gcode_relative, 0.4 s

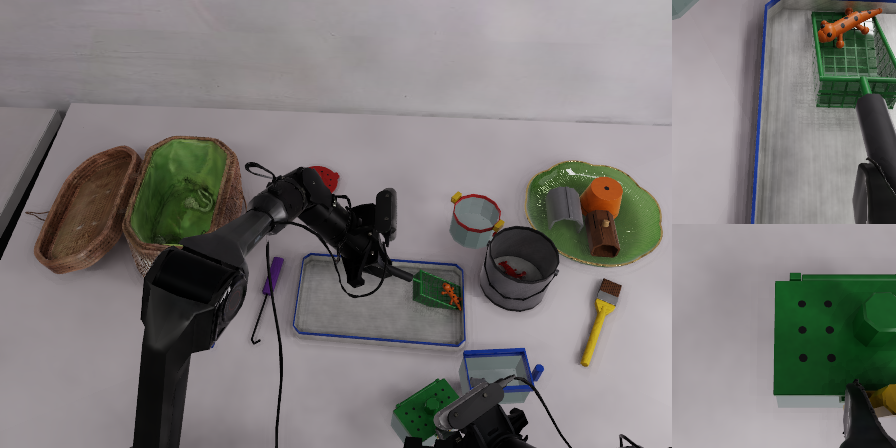R 128 -85 73, 55 40 -73, 60 -80 0, 25. L 388 15 82, -1 -61 -80, -100 2 0, 14. Camera -217 56 957, 62 4 -78, 6 -100 0

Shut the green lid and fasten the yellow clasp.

T1 G91 G1 X0.6 Y-0.6 Z27.7 A0.5 B0.4 C-0.5 S25.7
T2 G91 G1 X0.0 Y0.0 Z0.0 A0.0 B0.0 C0.0 S0.0
